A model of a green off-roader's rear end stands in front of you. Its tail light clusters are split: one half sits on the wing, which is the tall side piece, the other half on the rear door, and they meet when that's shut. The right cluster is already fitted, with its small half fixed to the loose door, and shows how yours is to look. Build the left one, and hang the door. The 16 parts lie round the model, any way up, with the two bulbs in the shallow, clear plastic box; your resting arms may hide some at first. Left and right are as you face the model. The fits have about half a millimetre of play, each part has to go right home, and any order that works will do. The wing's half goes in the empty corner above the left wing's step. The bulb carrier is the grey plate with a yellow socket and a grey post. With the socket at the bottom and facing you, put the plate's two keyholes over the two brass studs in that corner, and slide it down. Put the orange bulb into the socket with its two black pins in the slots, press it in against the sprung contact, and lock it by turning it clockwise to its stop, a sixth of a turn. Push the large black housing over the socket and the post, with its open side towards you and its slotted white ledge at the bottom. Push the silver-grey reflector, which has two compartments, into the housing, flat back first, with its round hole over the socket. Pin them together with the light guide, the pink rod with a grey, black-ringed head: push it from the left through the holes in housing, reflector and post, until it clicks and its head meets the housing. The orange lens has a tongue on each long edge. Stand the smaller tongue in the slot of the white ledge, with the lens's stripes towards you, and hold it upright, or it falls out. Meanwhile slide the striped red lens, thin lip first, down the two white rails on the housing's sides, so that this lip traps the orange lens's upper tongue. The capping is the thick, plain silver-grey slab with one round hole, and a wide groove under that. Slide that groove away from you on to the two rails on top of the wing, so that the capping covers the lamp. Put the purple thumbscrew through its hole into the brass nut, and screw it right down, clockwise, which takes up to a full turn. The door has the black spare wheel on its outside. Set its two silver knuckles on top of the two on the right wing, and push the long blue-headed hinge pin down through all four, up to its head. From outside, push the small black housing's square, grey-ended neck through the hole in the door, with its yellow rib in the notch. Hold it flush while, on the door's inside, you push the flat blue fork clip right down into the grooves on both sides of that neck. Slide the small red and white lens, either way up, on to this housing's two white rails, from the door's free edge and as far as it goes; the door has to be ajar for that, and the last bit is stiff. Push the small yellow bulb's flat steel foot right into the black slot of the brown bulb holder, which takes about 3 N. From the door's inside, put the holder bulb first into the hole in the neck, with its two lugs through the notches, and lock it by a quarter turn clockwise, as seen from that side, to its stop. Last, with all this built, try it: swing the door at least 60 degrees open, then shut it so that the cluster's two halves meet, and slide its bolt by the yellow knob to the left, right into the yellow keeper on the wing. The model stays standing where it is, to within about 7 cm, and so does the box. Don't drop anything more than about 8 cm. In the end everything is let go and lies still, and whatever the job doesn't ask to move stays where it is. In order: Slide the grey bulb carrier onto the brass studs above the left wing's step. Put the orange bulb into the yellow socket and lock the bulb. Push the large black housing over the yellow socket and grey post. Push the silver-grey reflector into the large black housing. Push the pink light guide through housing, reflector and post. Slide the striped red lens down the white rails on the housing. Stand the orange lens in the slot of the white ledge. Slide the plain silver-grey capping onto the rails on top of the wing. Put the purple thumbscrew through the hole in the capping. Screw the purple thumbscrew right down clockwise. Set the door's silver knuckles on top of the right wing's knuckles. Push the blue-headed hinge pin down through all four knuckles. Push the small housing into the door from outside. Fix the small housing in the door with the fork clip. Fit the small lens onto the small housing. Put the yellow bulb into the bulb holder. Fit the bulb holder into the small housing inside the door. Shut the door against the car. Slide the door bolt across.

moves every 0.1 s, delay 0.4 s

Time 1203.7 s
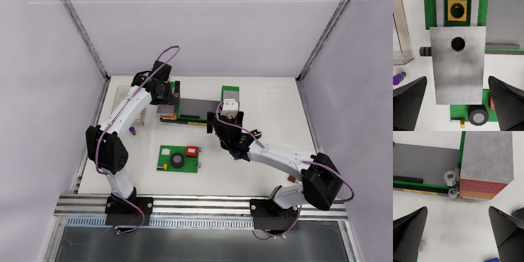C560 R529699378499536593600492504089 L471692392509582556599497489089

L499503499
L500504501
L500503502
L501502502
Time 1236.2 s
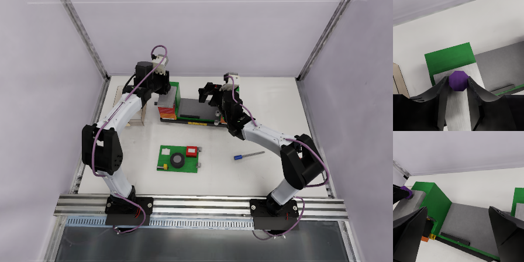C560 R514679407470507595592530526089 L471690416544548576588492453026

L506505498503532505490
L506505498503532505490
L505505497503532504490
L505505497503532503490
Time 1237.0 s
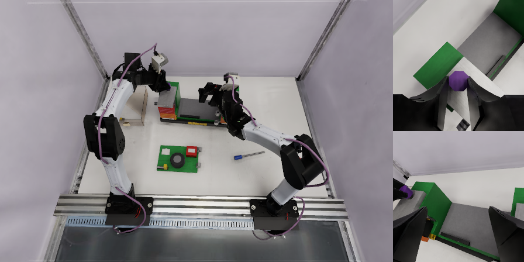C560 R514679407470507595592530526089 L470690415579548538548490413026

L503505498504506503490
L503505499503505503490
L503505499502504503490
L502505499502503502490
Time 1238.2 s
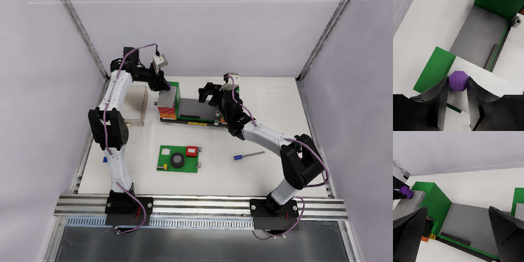C560 R514679407470507595592530526089 L469690415585547523529495404026

L499504501
L500504501
L500504501499500501527
L500504501499500501527
L500503501499500501526
L502494497
L502490496
L502490496
L502490496
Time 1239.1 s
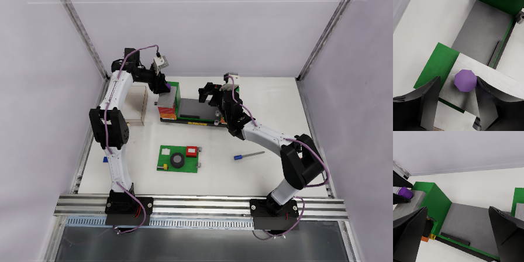C560 R514679407470507595592530526089 L469694416584549523530494405052

L504487495502492498522
L506484493504484496522
L505485494505477495516
L505484499506473494500
L503484508507470493500
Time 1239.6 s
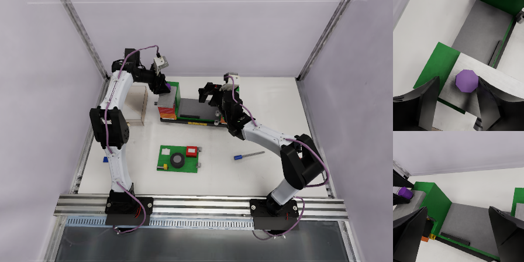C560 R514679407470507595592530526089 L469694416584549524530494405057

L501485508505469492500
L499485508505468492500
L497486507505468492500
L495486506505467492500
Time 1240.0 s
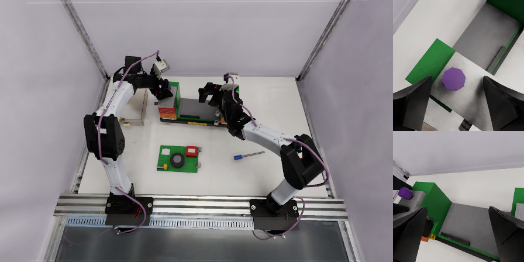C560 R514679407470507595592530526089 L470694413578548540547498412074

L494486508507467492500
L493486508506466493500
L491486507506466493500
L490486506505466493500
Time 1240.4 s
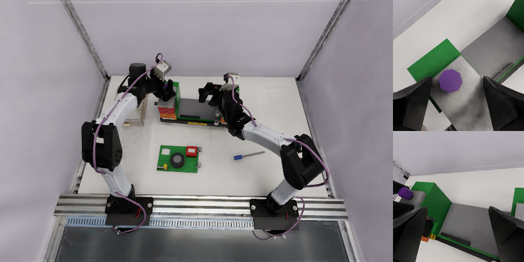C560 R514679407470507595592530526089 L473694413563544564571500429074

L488486506505466494500
L488488506504466494500
L488490507503465495500
L487489507503465495500
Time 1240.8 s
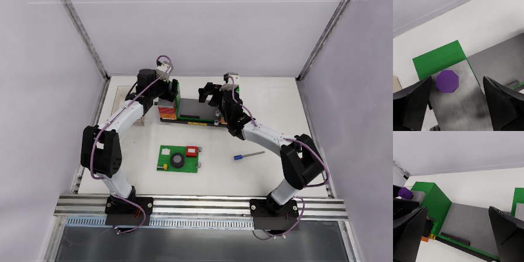C560 R514679407470507595592530526089 L475694414546541578586501449074

L487489507504465495500
L487489508504465495470
L487489507505465495470
L488489506505465495478
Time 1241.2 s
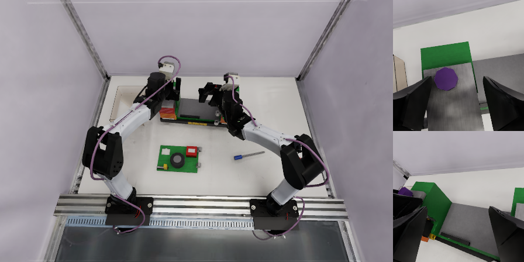C560 R514679407470507595592530526089 L475694414520541589597502477074

L488490505505465495500
L488490506506472496460
L489490505505481496460
L494490503505489495465
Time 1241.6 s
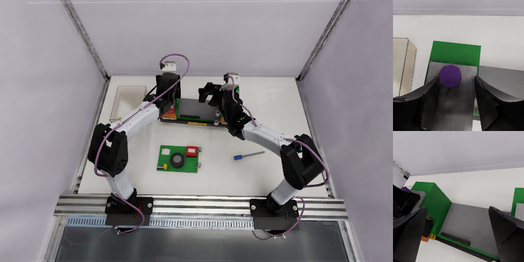C560 R514679407470507595592530526089 L475694415497541591600503502049

L500491504505495494475
L500491504505496495475
L501491504505497496475
L501491504505497497490
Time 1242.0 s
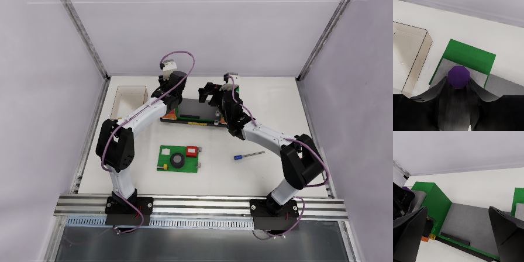C560 R514679407470507595592530526089 L473693417476540588597504525026

L501491504504498497490
L501492504504499498490
L501493504503500498490
L501494504503500499490
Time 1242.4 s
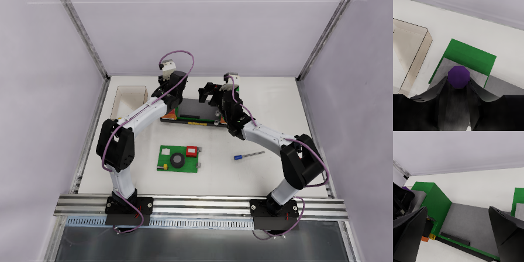C560 R514679407470507595592530526089 L473693417474540588596502528026

L501494504503500499490
L501494504503500499490
L501494504503500499490
L501494504503500499490
L501494504503500499490
L501494504
L501494504
L501494503502500498490
L501494503502500498490
L502495503502500498490
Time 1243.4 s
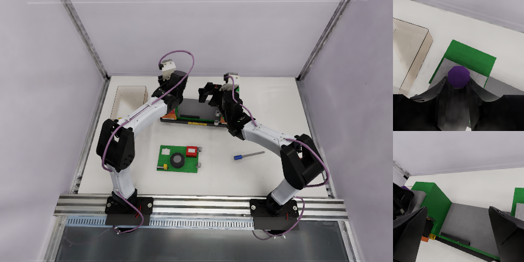C560 R514679407470507595592530526089 L473693417473539588596501529026

L501496501502507499490
L499497500501513500490
L498498499501517500490
L498498499501523499490
L499498499501527499490
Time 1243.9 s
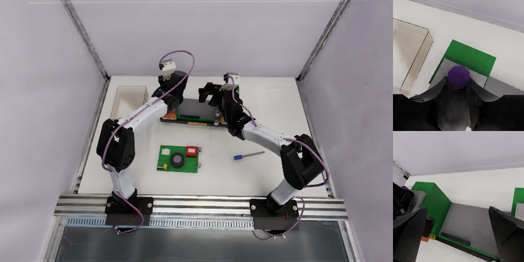C560 R514679407470507595592530526089 L473693417473539588596502529026

L500498499501530500490
L501498499501532500490
L501498498501532501490
L501498498501533501490
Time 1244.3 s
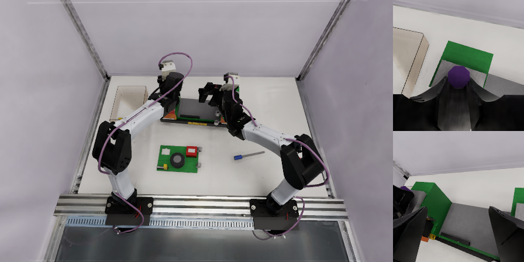C560 R514679407470507595592530526089 L473693416487538592599502513026

L502499498502533502490
L502499497502534502490
L503501498502534503490
L504503499502534503490
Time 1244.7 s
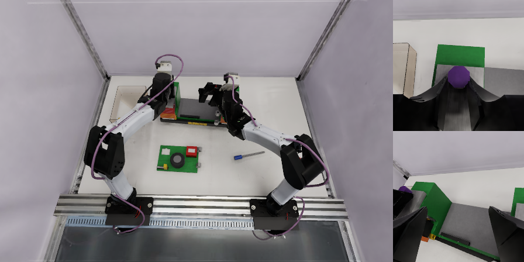C560 R514679407470507595592530526089 L472693416512539591599501486026

L503503498502533503490
L504503498502533503490
L504503498502533503490
L504503498502534503490
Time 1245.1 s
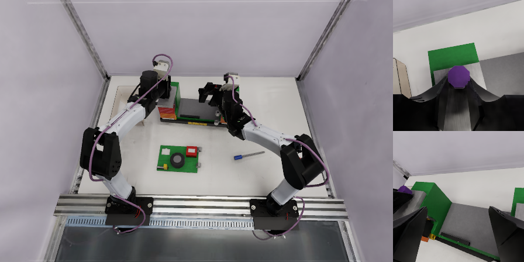C560 R514679407470507595592530526089 L471692415538539584591499459026

L504503497503534503490
L504503497504534503490
L503502497505534503490
L504502496505534503490
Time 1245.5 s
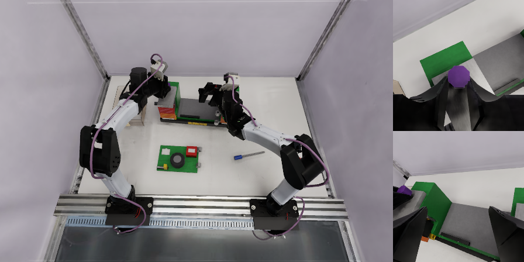C560 R514679407470507595592530526089 L471692415558539572578498438026

L504502496506534503490
L504502495506533503490
L503502494507525503490
L502502494507517502490
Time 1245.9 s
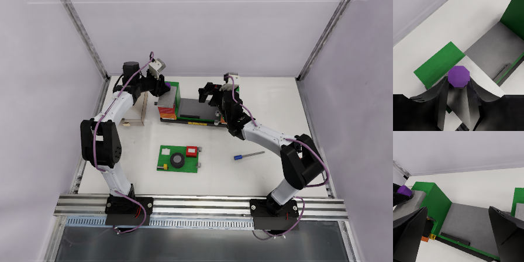C560 R514679407470507595592530526089 L470692415578538549555495416026

L501503493507511502490
L501503494505508501490
L501502495503506500490
L501502495502505500490
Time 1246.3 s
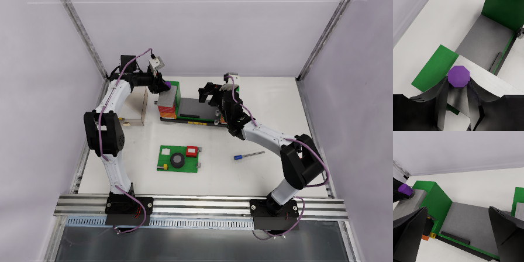C560 R514679407470507595592530526089 L469692416586538532537496407026

L501502495501504500490
L500502496500503499490
L500502496
L500502496
